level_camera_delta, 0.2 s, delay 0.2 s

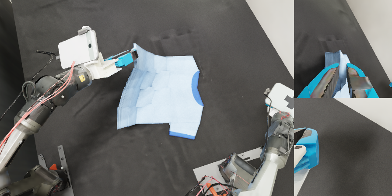R 475 864 286, 46 70 54, 78 -4 -62, 0. L -54 675 383, 53 57 64, 81 -57 -16, 10. Camera 952, -1 94 33, 100 1 0

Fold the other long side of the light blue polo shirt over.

R500500500 L461553508492495512493
